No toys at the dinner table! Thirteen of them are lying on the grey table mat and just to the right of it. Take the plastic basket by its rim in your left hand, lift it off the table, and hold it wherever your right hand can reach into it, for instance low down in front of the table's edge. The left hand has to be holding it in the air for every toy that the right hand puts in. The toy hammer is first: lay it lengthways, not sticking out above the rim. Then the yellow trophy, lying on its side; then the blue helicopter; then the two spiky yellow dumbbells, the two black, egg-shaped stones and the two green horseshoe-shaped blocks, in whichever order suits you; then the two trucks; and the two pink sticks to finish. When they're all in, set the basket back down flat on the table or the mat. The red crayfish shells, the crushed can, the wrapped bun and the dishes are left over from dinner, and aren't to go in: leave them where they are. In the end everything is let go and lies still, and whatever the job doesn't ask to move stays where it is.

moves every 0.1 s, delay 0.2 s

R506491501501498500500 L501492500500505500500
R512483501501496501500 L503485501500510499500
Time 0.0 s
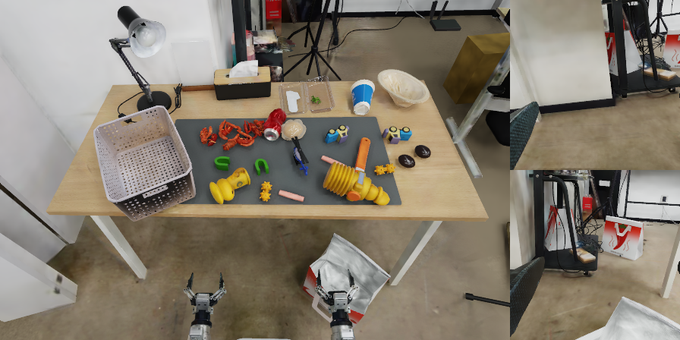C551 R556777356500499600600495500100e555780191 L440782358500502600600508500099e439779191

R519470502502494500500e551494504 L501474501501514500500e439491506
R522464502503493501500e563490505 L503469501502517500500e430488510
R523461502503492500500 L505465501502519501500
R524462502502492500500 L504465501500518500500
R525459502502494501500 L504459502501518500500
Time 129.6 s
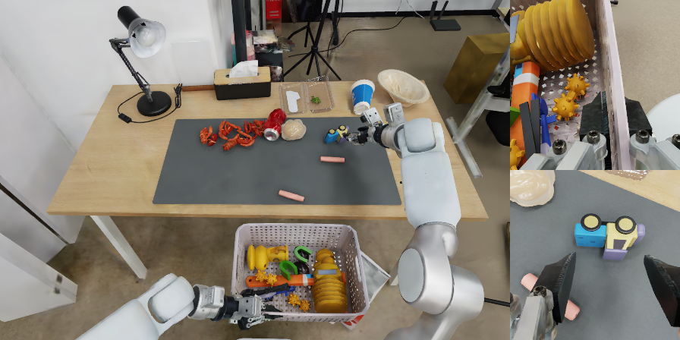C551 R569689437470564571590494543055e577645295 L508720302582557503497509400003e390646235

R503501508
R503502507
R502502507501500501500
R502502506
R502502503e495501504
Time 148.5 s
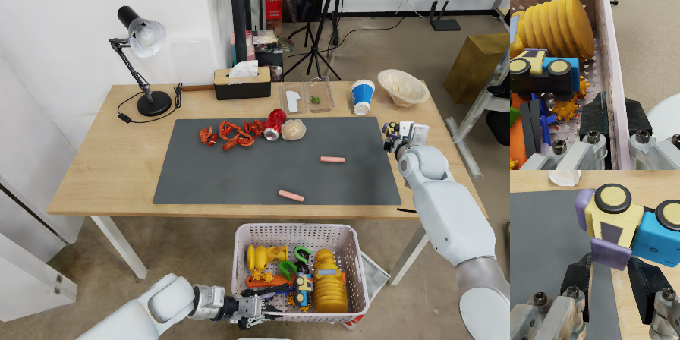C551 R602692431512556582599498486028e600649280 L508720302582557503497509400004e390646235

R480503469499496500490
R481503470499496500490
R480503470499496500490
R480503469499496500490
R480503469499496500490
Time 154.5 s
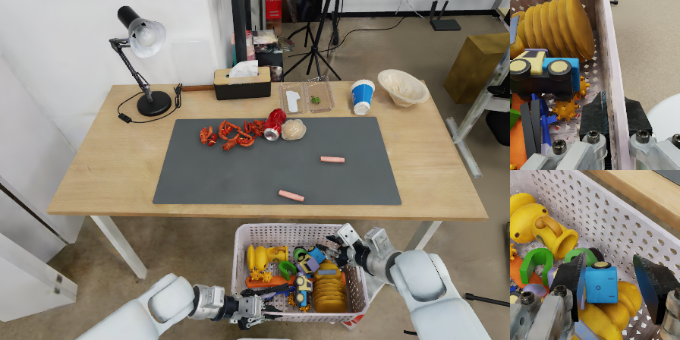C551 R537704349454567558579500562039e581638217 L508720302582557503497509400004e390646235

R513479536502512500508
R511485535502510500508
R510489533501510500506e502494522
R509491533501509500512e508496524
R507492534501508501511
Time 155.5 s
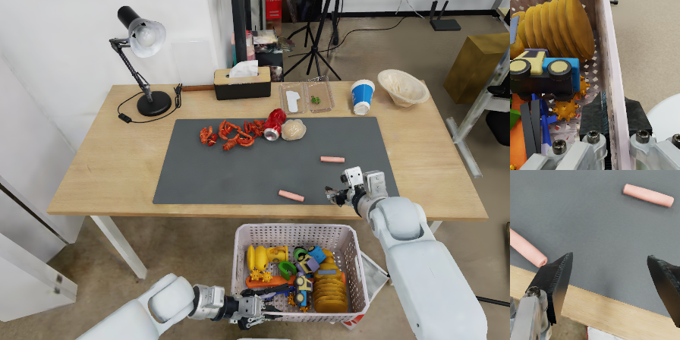C551 R549691384480564574596498527060e572630239 L508720302582557503497509400004e390646235

R508500536502507500514e514504533
R509501535502507500509e523508534
R502500520501503501500
R501500517500502500510
R505500521501504500510e513507521
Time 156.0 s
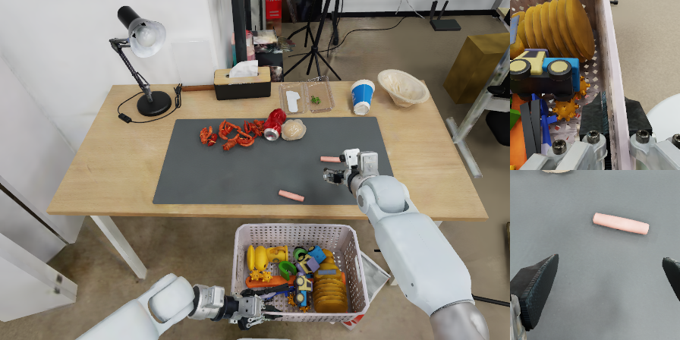C551 R553692402490563577599499514081e577631256 L508720302582557503497509400004e390646235

R506502521501504500507e518510523
R501500513
R502499510500502500508
R504500510500503500508e511507512
R503501510500502500506e516509513
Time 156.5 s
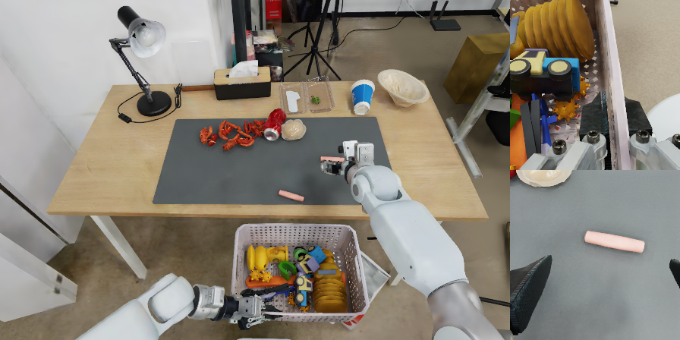C551 R554692411493562578600499509091e581634265 L508720302582557503497509400004e390646235

R501500509
R501499508501501500500
R503500507
R502501507500502500500e513509510
R502500507e516511511
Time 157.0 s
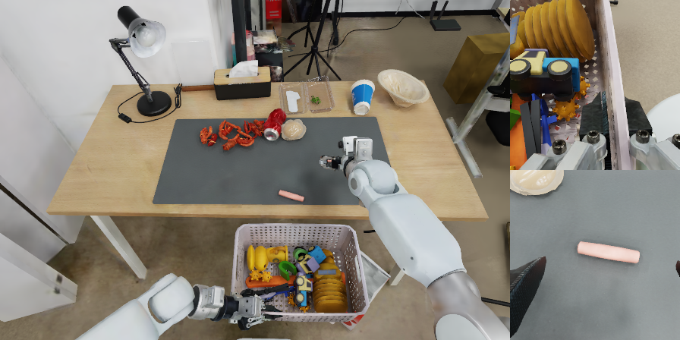C551 R556692415496562578600499506098e584636270 L508720302582557503497509400004e390646235

R499499504
hold
hold
R502500500
R502500500
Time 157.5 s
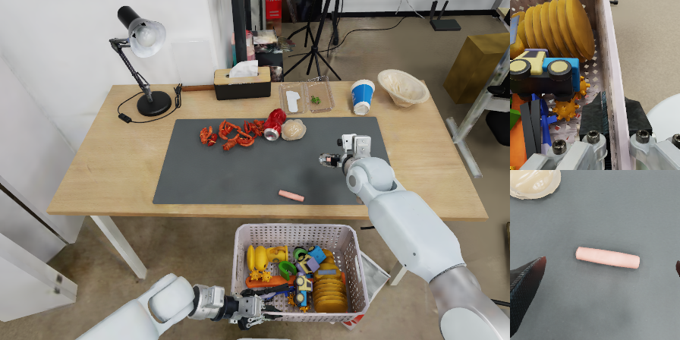C551 R556693417497562578600499505098e587639273 L508720302582557503497509400004e390646235

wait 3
R500513508498504500500
R499525515496509500500
R497525514496507500500e506515530
R495523515496505501500e516524534
R498526517495507502500
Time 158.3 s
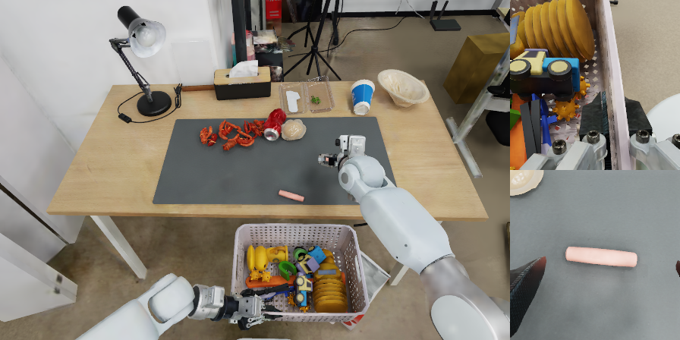C551 R556699420503565576600499497098e586641279 L508720302582557503497509400004e390646235

R495526515495506502500
R496520512497503501500e508522526
R498517511498501501500e508520520
R499512506498500501460
R499503502499500501460
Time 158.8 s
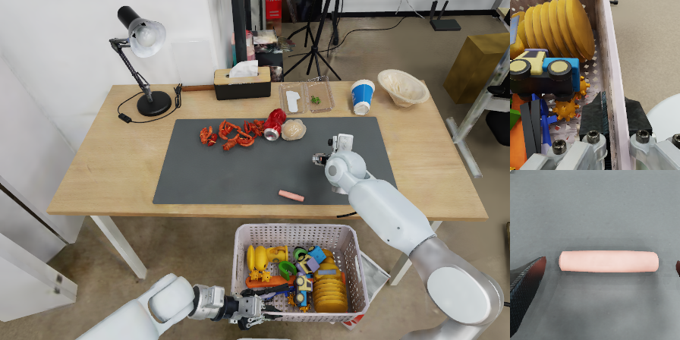C551 R556711427510570571599499487098e591652294 L508720302582557503497509400004e390646235

R500498501500500501460
R500499500500500500460
R500500500500500500460
R499500500500500500460
R498486497
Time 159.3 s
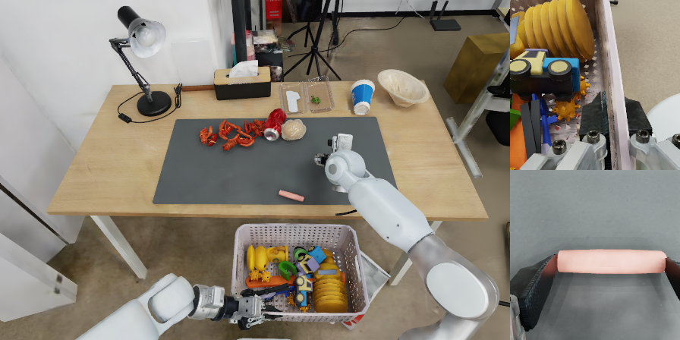C551 R556712428509571570599500487082e592654296 L508720302582557503497509400004e390646235

R497472495502500500490
R494457487506500500490e513499487
R491456478508500500490e520502482
R490469482506499501490
R492482488503499500490
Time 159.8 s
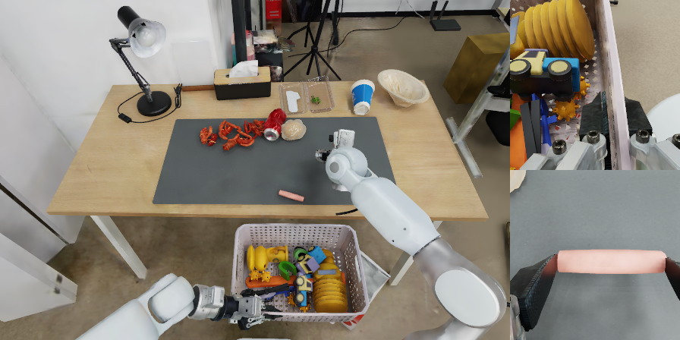C551 R556703425510569572599499486082e594653294 L508720302582557503497509400004e390646235

R498494495
R499497498e506506502
Re506506503
hold
hold
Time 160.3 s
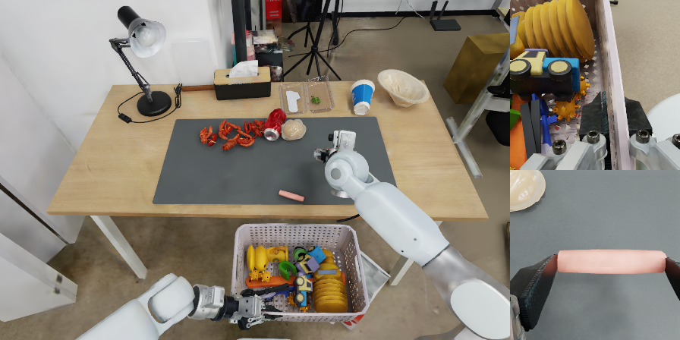C551 R553694420510564576599501487082e599654289 L508720302582557503497509400004e390646235

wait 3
R498500486501495500490
R494500471502490499490
R494499468502490499490
R491500467502489500490e528515478
R492501465502488500490e530518476
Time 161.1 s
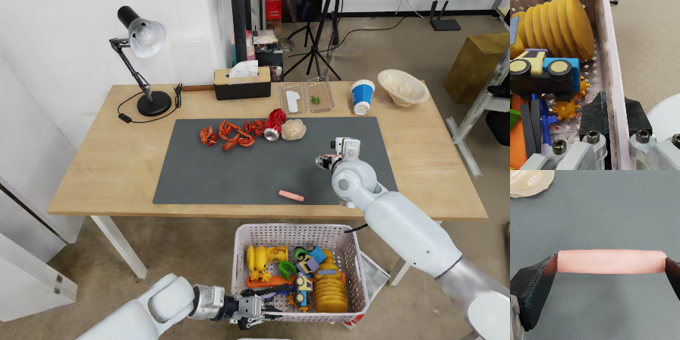C551 R552694413504563577600500495082e605656284 L508720302582557503497509400004e390646235

R491500465502489500490
R490501465502489500490
R491501464502488500490
R492501465501489500490
R491501466501489500490e514510473
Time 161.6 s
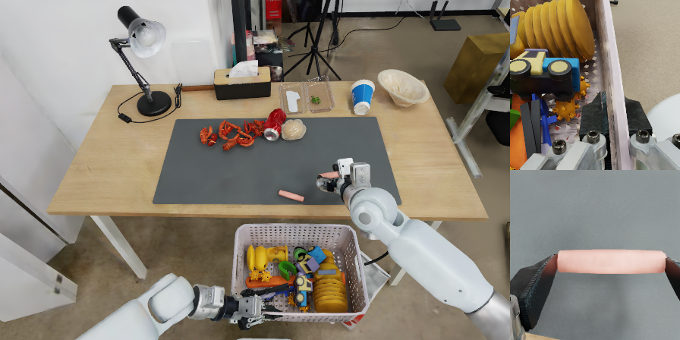C551 R549695398490561579599499514082e618664274 L508720302582557503497509400004e390646235

R491502465501489500490e504493459
R494504466500490499490
R496506467499491498490
R495507466498491498490
R496506467498491498490e483480454
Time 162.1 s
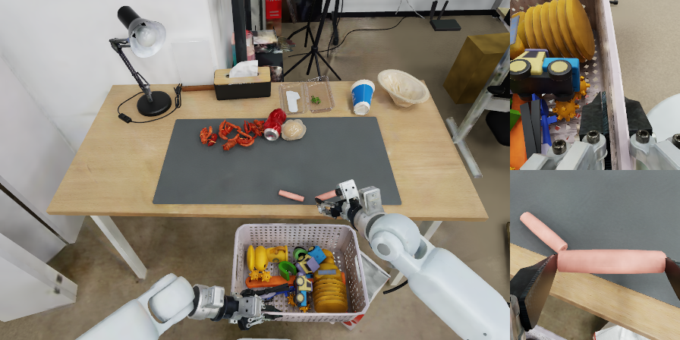C551 R544696380473560575594499534082e623666256 L508720302582557503497509400004e390646235

R497508468498492498490
R496510468497492498490
R494510468496492498490e476482465
R495511469496492497490e472480467
R495513469495492496490
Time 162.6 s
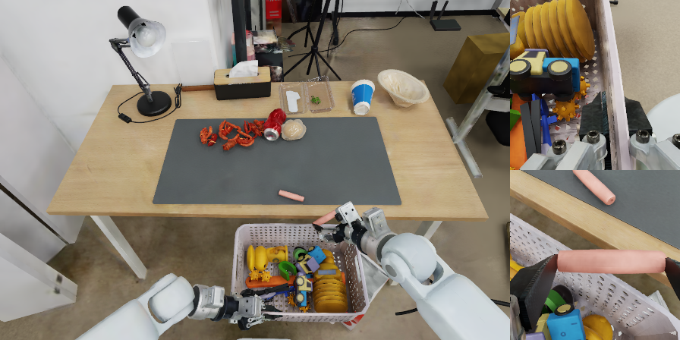C551 R539701361461565565585499552082e615657234 L508720302582557503497509400004e390646235

R495513470495493496490
R494514471495493496490e475486480
R494517471494493495490e472485481
R495518473494494494490
R495519475494495494490
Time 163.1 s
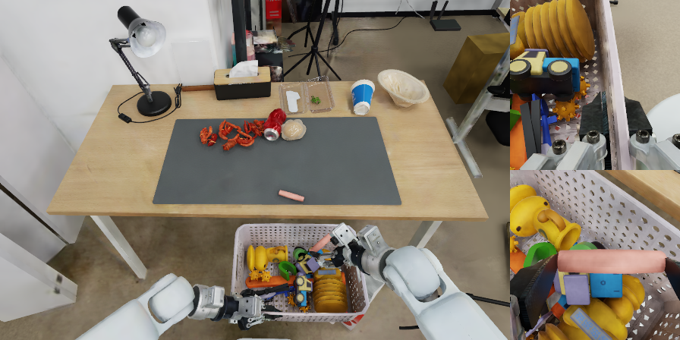C551 R535708344456573552576499565082e603649222 L508720302582557503497509400004e390646235

R495519477495495495490e479489491
R497517481495496495490
R498514485496497496490
R498509491498498498490e477489494
R498508493498498498490e469485493
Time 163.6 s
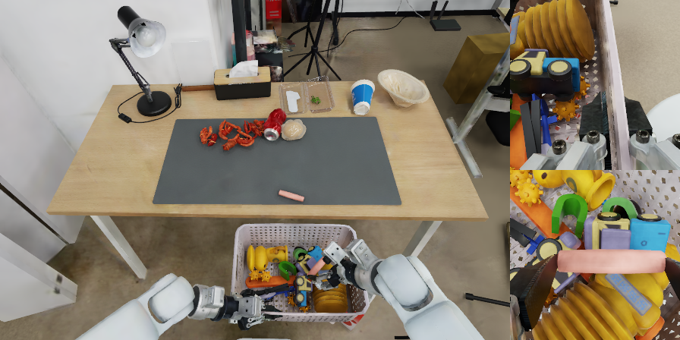C551 R533717333459582541570499571082e594645217 L508720302582557503497509400004e390646235

R501508494498499497490
R500508494498499498490
R499507495498499498490e473490497
R499506495e465487496
R501507496498500498490
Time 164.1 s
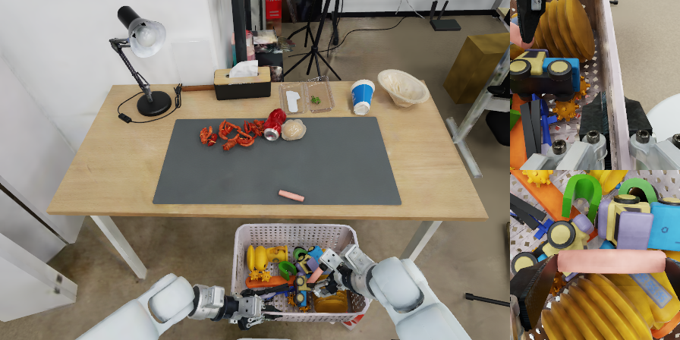C551 R532721329461584537568500574082e587641216 L508720302582557503497509400004e390646235

R500506495
R500504497499499498490e479494499
R500502498500499499514e479494499
R502501501500501499512
R501500501500501500510
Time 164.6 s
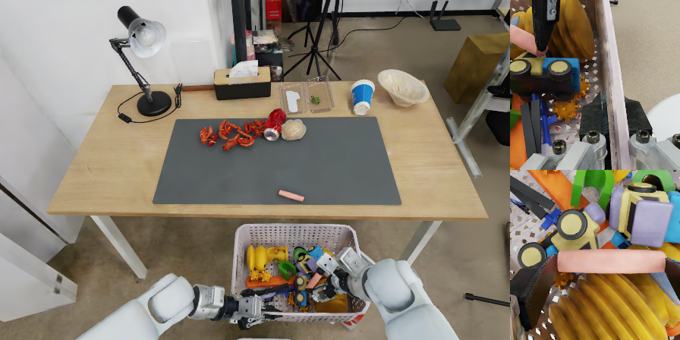C551 R531724327462586533566500575082e575637215 L508720302582557503497509400004e390646235

hold
hold
hold
hold
hold
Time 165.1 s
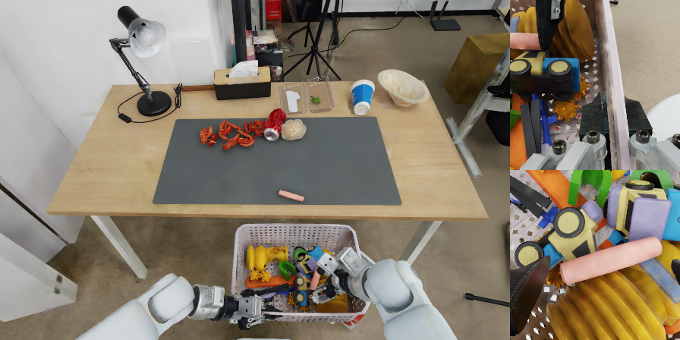C551 R532724327463587534567499575092e572636215 L508720302582557503497509400004e390646235

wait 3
R494490509501498500500
R489479518501497501500
R491470531501496500500
R496466541502495499500
R498464546502495499500
R497463546502495500500
R497464546501496499500
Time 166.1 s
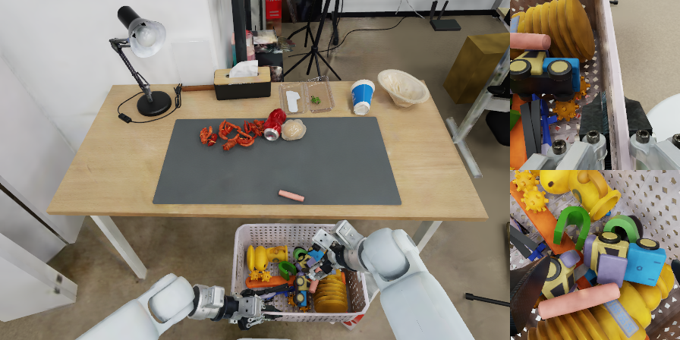C551 R528711340461586533562498579092e572632227 L508720302582557503497509400004e390646235

R497466545501496498500e489493544
R497473540501496498494
R497480534501496498494
R496484533500496498482
R494485534500495497485
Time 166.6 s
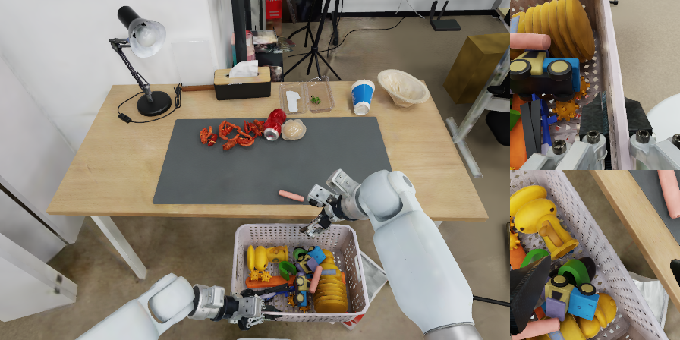C551 R527696361460586531555496583090e568629249 L508720302582557503497509400004e390646235

R495487533500495496490
R495491529500496496483
R495494525500497497485
R495496520500497497490e500506526
R497498513500498498500e505505518
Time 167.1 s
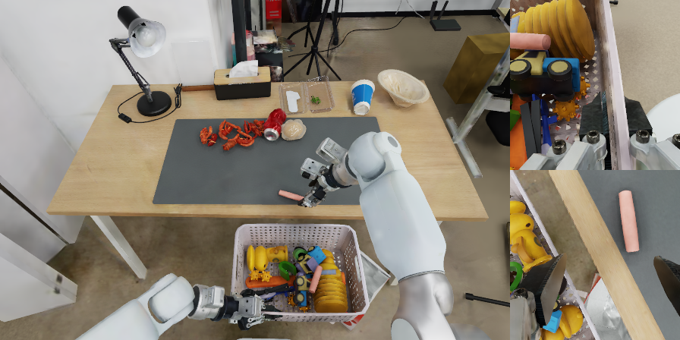C551 R525690376463589527549494587070e563629265 L508720302582557503497509400004e390646235

R496498510500498499484
R497499510499498499484
R496500509499498498489
R498500508
R498500507500499499500e502504510
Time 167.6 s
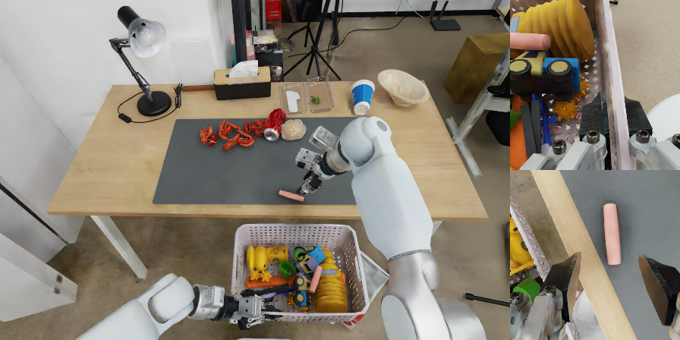C551 R523689383465590525545492589046e562632275 L508720302582557503497509400004e390646235

R498501507500498498500e504505511
R497500507
R497499505
R499500502
hold
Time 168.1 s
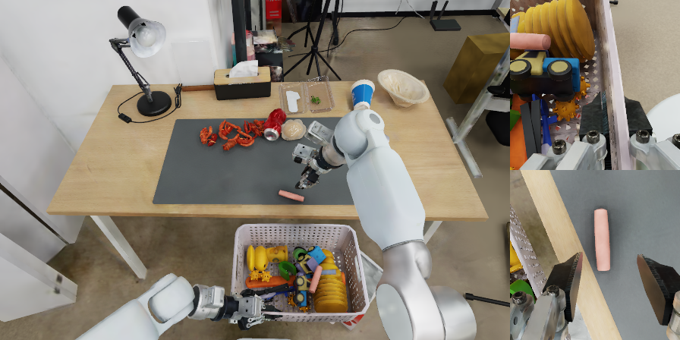C551 R523689387467591525543491590045e562633280 L508720302582557503497509400004e390646235

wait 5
R497515502498500499500
R494529504496500499500
R493531503495500499500
R494530503496500499500
R492531504496500500500e505508514
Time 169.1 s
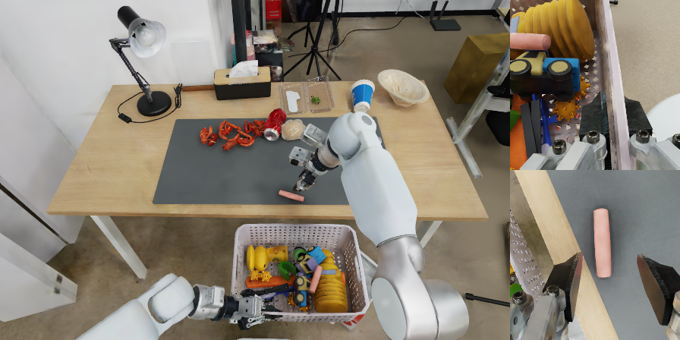C551 R521694388468592523543493590045e561634283 L508720302582557503497509400004e390646235

R493532502496499500500e505508515
R495526502497499500500
R495521501497500500500
R497513500498500500460
R499505500499500500460
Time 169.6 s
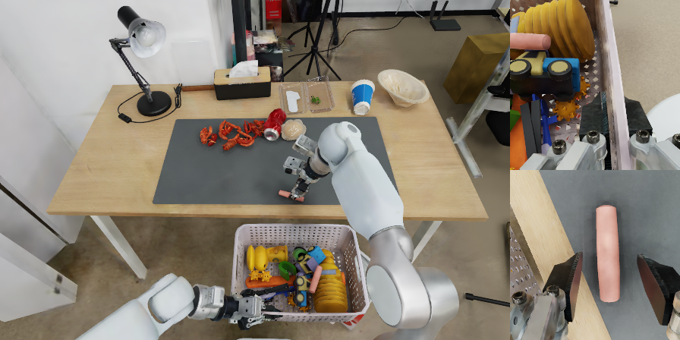C551 R518710390469594516542499591045e561638290 L508720302582557503497509400004e390646235

R500499501500500500467
R500500500500500500483
R500500500500500500483
R500500500500500500483
R501486498501500500490
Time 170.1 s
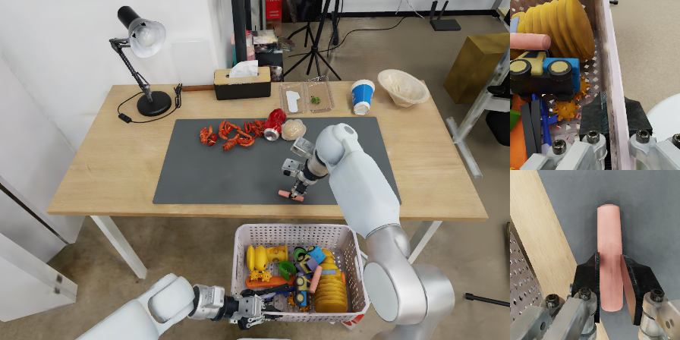C551 R517712390469594514542500591018e561638290 L508720302582557503497509400004e390646235

R501472495502500500490
R504459487506500501490
R507456479508500502490e516485461
R506468481506500502490
R502483488
R500496494
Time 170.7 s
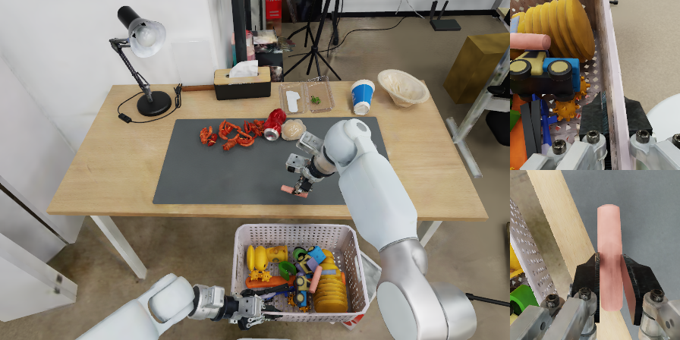C551 R519696384468592521542494590018e564634281 L508720302582557503497509400004e390646235

R500498498
hold
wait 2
R496504486499498500490
R491510473497495501490
R489510471496494501490
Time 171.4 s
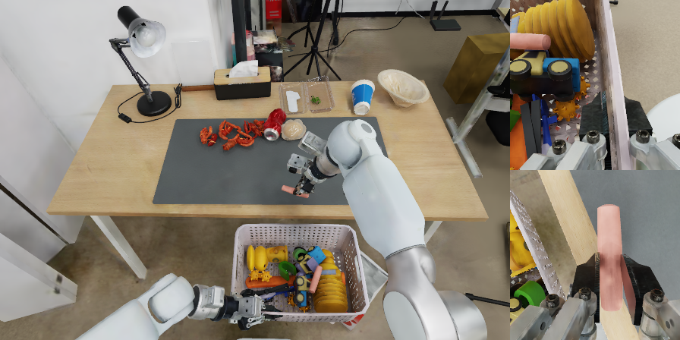C551 R519694381467592522542493591018e565633277 L508720302582557503497509400004e390646235

R490511471497492500490
R490511468499490499490
R490511467499490499490
R490511467499489499490
R490512467499488498490
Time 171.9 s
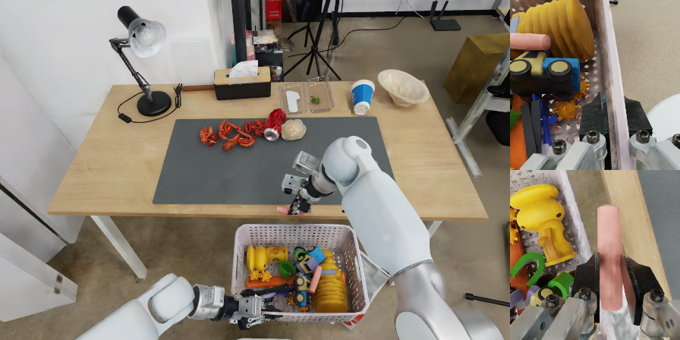C551 R515699368465593514531497595018e568631271 L508720302582557503497509400004e390646235

R490512468499488498490
R489516470499489498490
R490520471499489498490
R490520472499489497490e511502497
R490524477499490497490e510503503
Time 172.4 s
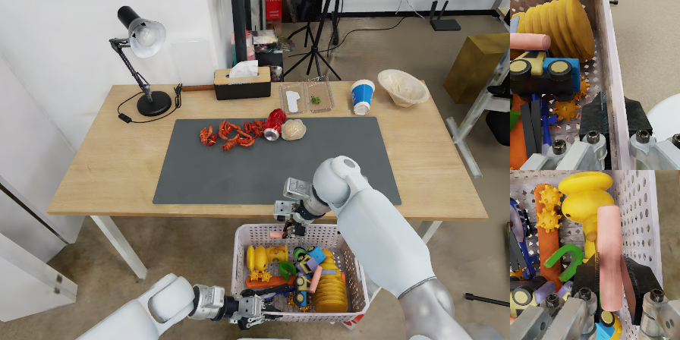C551 R509706351466594505509498600018e570630264 L508720302582557503497509400004e390646235

R488527481499490497490
R491528484499491496490
R494519490499495498490
R496516494499497498490e504503509
R496516497500497498490e505504511
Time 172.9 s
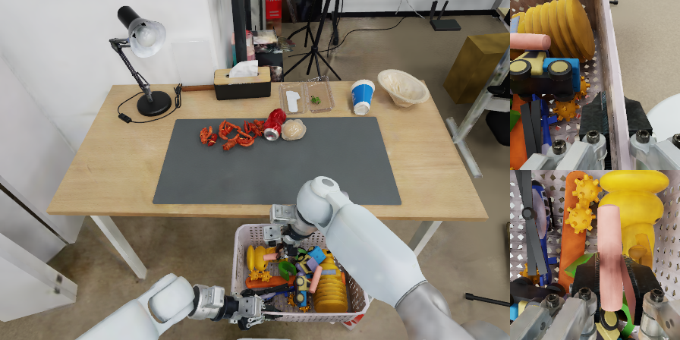C551 R505718341471596499493498600018e572631265 L508720302582557503497509400004e390646235

R495516496500497499490
R496513497499498499490
R497510498499498499490
R498509499500498499490
R498509498500498499490
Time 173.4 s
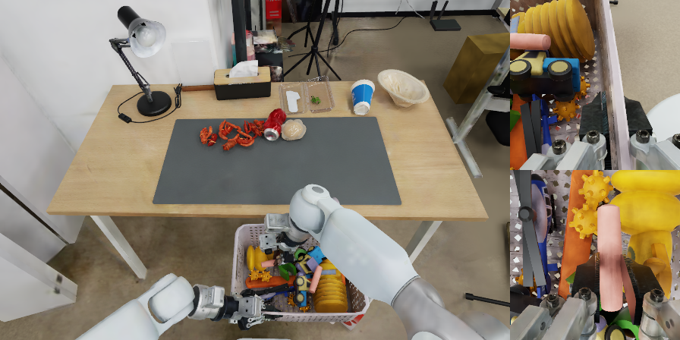C551 R503724340474596498489499599018e573632269 L508720302582557503497509400004e390646235

R498509498
R498508498499498498490e502503509
R498507499e503503508
R497503499500499500514
R499500501500500500512
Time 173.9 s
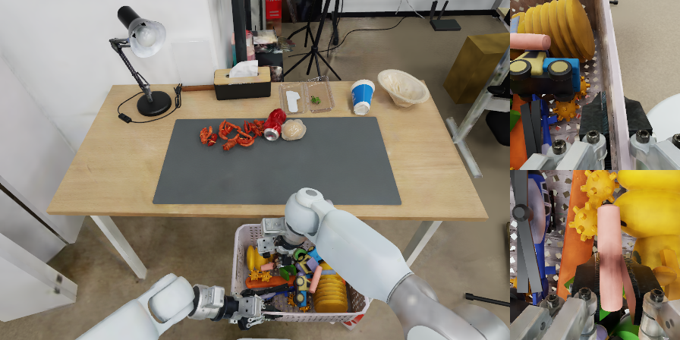C551 R502728339476597497486500599018e573632271 L508720302582557503497509400004e390646235

R500500500500500500510
hold
hold
hold
hold
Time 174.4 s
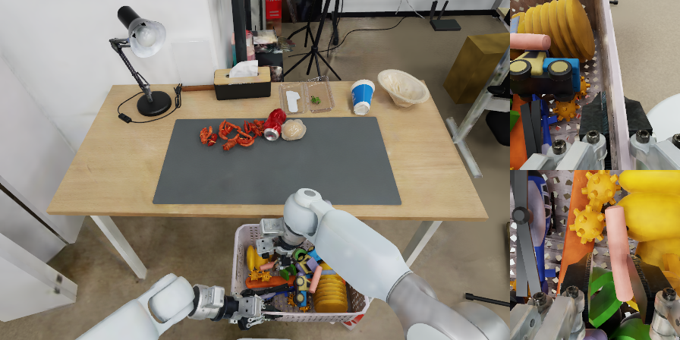C551 R502729339476597497485500599029e573633272 L508720302582557503497509400004e390646235

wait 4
R512491502500501502500
R524482503499502503500
R519485504500502502500
R517485505500505503500
R523481504499508504500
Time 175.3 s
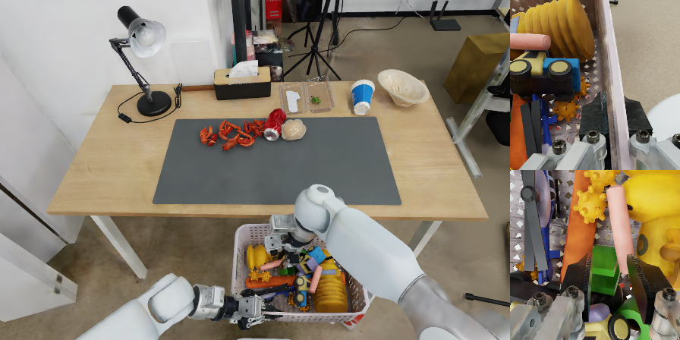C551 R507725339474597497487500599029e578634269 L508720302582557503497509400004e390646235

R529477507499509505500
R520484504499506503500
R519483505500506505500
R523479504500506508500e517505483
R528475507501508510500e520507481
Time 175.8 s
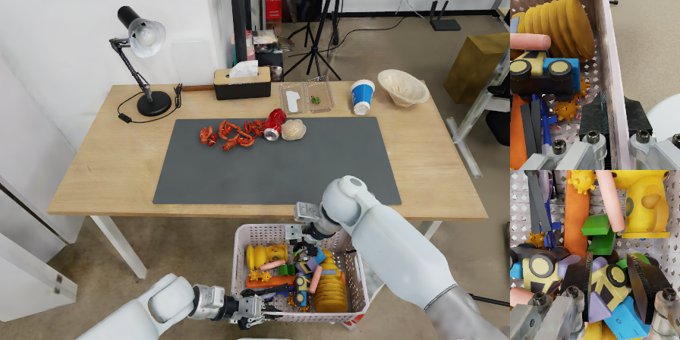C551 R518717341468595498498501600029e586635263 L508720302582557503497509400004e390646235

R519483504501506507500
R519483504501505507500
R523479503500505509500
R528475506501506510500
R519483505501505507500
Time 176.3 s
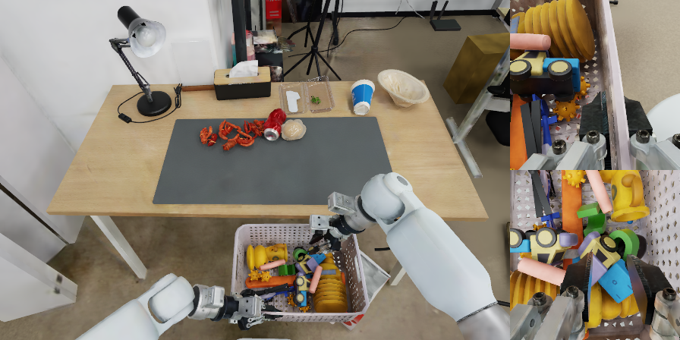C551 R528708343456590502507501600029e594638257 L508720302582557503497509400004e390646235

R520483504502505507500
R524479503502506508500
R529476505502507510500e515511484
R520484504501505506500
R522485503502505506500
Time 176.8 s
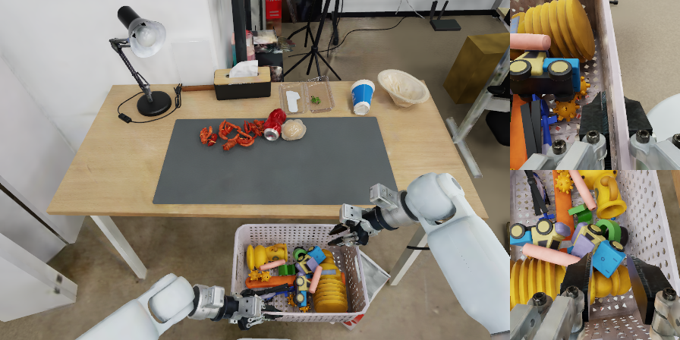C551 R541697345442581510518500598029e604645250 L508720302582557503497509400004e390646235

R526481502502506507500
R522485503501506505500
R521487502502506504500 L500490500
R527485500502507506500 L500481501
R532484500502508506500 L501469504
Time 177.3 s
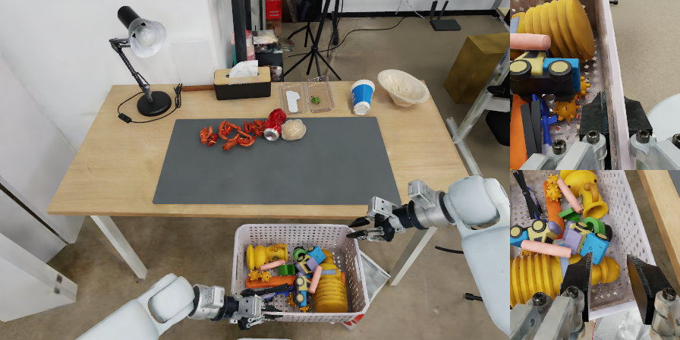C551 R553689347436575518527500596029e609649244 L508720302582557502497509400004e390646235

R531486500502508504500e502504484 L500463505501500499497
R520490500501506503500e497499488 L500472504e495505497
R519492499501506502500 L500472504e495504499
R523492498501506502500 L501466502
R523492499501506502500 L502464504
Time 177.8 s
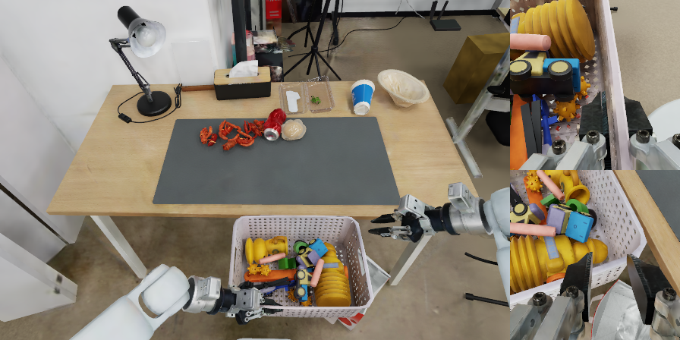C551 R566684347433569528539500592029e612653238 L508707303582557502496509400004e390647231

R523494499501507501500 L500465506502501499497
R525494497501507501500e494497487 L500464505
R523494497501507501500e492494489 L501465506
R524495497500507500505 L501467512e502496509
R526495496500508500505 L501467518e503494516
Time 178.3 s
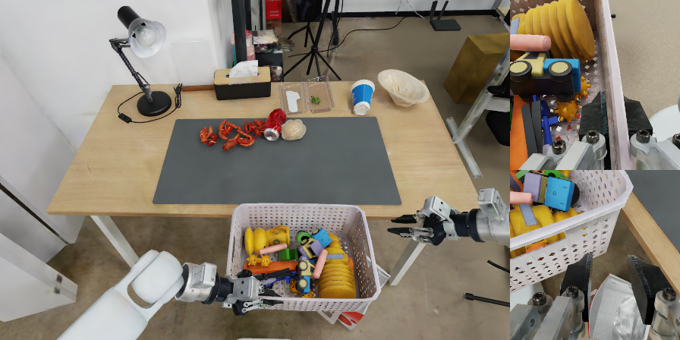C551 R577681346435567537549500587029e612654232 L508690304582557501495509401004e391647230

R523496497500507500500 L501471518
R518496497500506500500 L502478524
R517497497500505500500e490492494 L503484530
R510497498e489490497 L503489537
R504499499 L503493537
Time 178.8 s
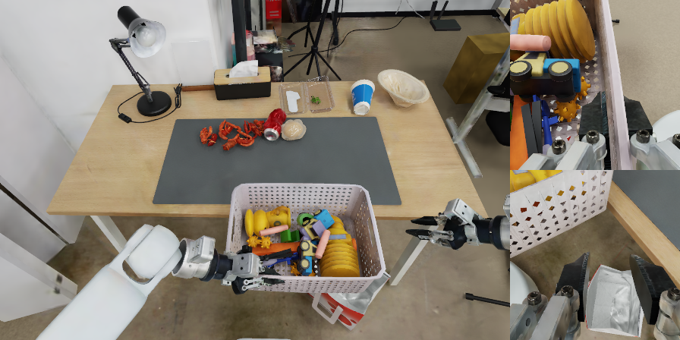C551 R588679344440567544558500581033e611654228 L509678312583556501495509401004e394643237

L502498536e506495534
L503499536e505497535
L504499536
Re493493502 L504499537
Re492493502 L503499536
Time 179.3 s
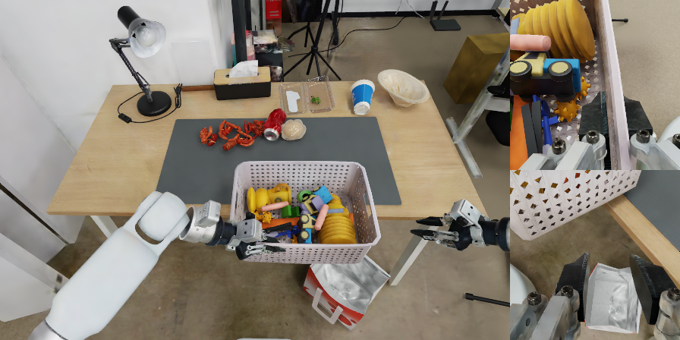C551 R590679344441567545560499580033e608652227 L510677329582557501495509401004e399639251

L503498536
L503498536500500499497e507503534
L504499536e506506535
L504499536
L504498536
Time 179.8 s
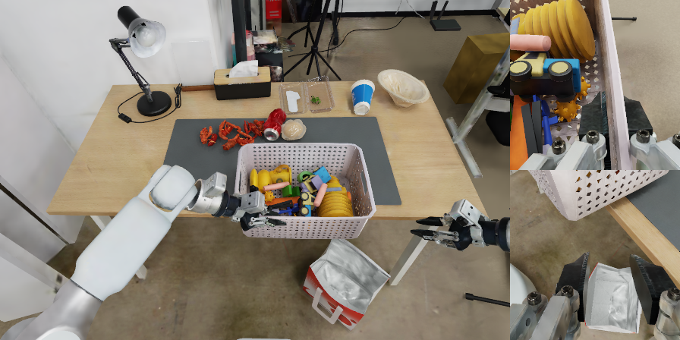C551 R590679344441567545560500580033e606650227 L512678347583556501495509401004e405638267

L504498536
L503498537
L503499536e509512533
L503498533e507513531
Re496496501 L503496521
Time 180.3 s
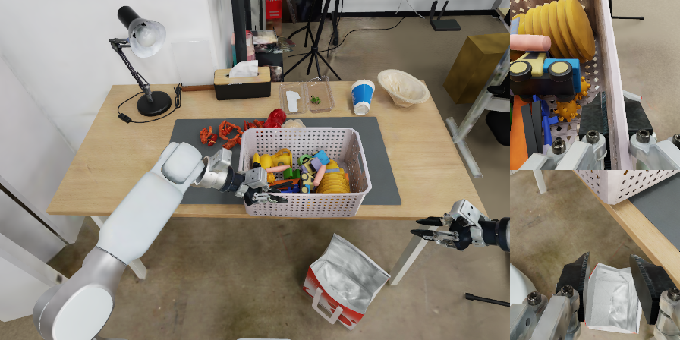C551 R590679344440567545560500580033e606650227 L513679365583556501495509401004e411640283

Re496496501 L503501515
L503505514
L502508513
L502505511
L501501506e497507508
